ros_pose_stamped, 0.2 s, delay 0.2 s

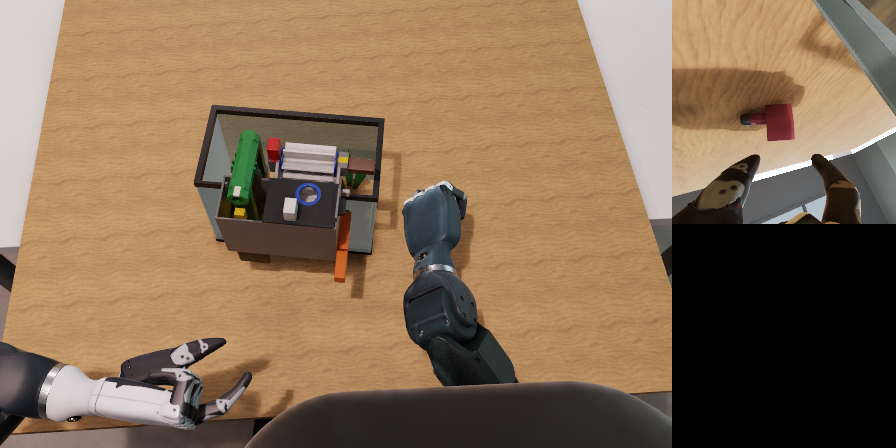R 538 -142 73, 53 -52 -67, 84 44 33, 40, tips 11 90 175, 12 145 182, -3 97 122, -22 100 124, -41 101 123. L 288 135 225, 59 -80 -9, -80 -59 -7, 38, tips -10 92 176, -10 146 186, 4 98 123, 23 100 124, 41 103 123. Camera 109 34 886, 45 -2 -89, -5 -100 0
right_pose: {position: {x: 0.5383, y: -0.1418, z: 0.0728}, orientation: {x: 0.528, y: 0.747, z: -0.063, w: 0.399}}
right_gripper: {position: 0.0399}
right_thumb: {thumb_x: 0.0112, thumb_y: 0.0900, thumb_z: 0.1748}
right_index: {index_x: 0.0116, index_y: 0.1455, index_z: 0.1824}
right_middle: {middle_x: -0.0031, middle_y: 0.0970, middle_z: 0.1222}
right_ring: {ring_x: -0.0225, ring_y: 0.0996, ring_z: 0.1241}
right_little: {little_x: -0.0411, little_y: 0.1012, little_z: 0.1235}
left_pose: {position: {x: 0.2885, y: 0.1347, z: 0.2255}, orientation: {x: 0.649, y: -0.354, z: 0.612, w: 0.281}}
left_gripper: {position: 0.0378}
left_thumb: {thumb_x: -0.0098, thumb_y: 0.0920, thumb_z: 0.1758}
left_index: {index_x: -0.0104, index_y: 0.1461, index_z: 0.1863}
left_middle: {middle_x: 0.0037, middle_y: 0.0980, middle_z: 0.1228}
left_ring: {ring_x: 0.0230, ring_y: 0.1004, ring_z: 0.1239}
left_little: {little_x: 0.0415, little_y: 0.1027, little_z: 0.1232}

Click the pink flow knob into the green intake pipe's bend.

right_gripper: {position: 0.0451}
right_thumb: {thumb_x: 0.0112, thumb_y: 0.0909, thumb_z: 0.1746}
right_little: {little_x: -0.0411, little_y: 0.1012, little_z: 0.1234}
left_pose: {position: {x: 0.2874, y: 0.1227, z: 0.2308}, orientation: {x: 0.588, y: -0.463, z: 0.639, w: 0.180}}
left_gripper: {position: 0.0348}
left_thumb: {thumb_x: -0.0098, thumb_y: 0.0914, thumb_z: 0.1759}
left_index: {index_x: -0.0104, index_y: 0.1470, index_z: 0.1864}
left_little: {little_x: 0.0414, little_y: 0.1028, little_z: 0.1230}
